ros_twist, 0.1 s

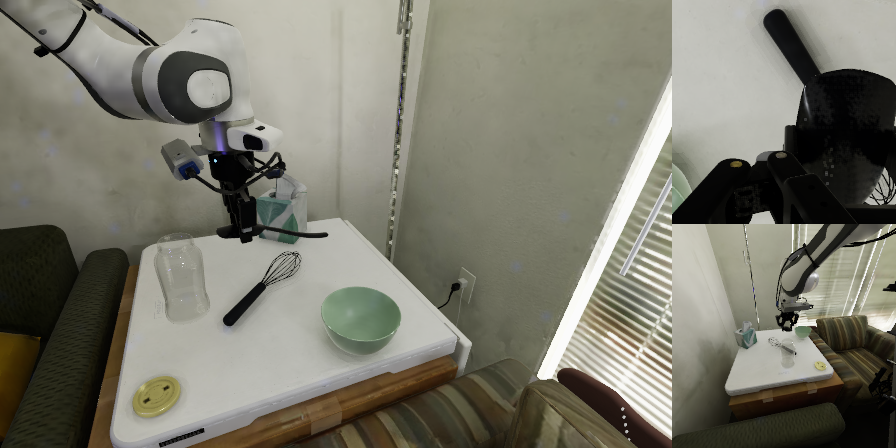R 697 108 182, 4 0 -100, 42 91 2, 52. Camera 319 -346 484, 76 48 -44, 55 -83 4

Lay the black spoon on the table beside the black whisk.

twist: {linear: {x: 0.026, y: -0.067, z: -0.127}, angular: {x: -0.06, y: -0.28, z: 0.66}}
gripper: {position: 0.012}
